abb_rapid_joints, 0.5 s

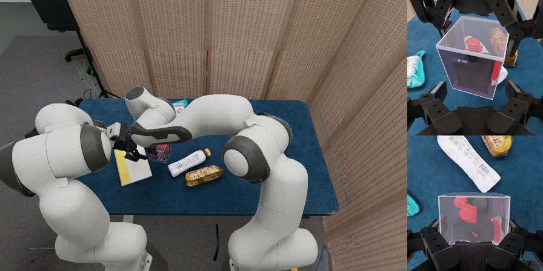R joints 3 27 47 -107 -26 118 117, 438 165 180, -1 -11 -99, -98 19 -1, 78. L joints 1 7 18 -141 -62 112 102, 436 219 149, 9 -81 -58, -99 -11 0, 85. Camera -140 -45 1110, 57 1 -82, 3 -100 1
T_ROB_R: MoveAbsJ [3.3,26.8,46.5,-106.8,-26.0,118.0,117.3], vmax, fine, tool0;
T_ROB_R: g_MoveTo 78.1;
T_ROB_L: MoveAbsJ [1.4,7.2,17.9,-141.5,-61.6,111.6,102.2], vmax, fine, tool0;
T_ROB_L: g_MoveTo 85.0;

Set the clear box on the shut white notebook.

T_ROB_R: MoveAbsJ [2.2,26.5,47.6,-107.7,-26.5,118.5,108.9], vmax, fine, tool0;
T_ROB_R: g_MoveTo 37.9;
T_ROB_L: MoveAbsJ [0.6,6.5,16.4,-142.1,-63.1,113.1,101.3], vmax, fine, tool0;
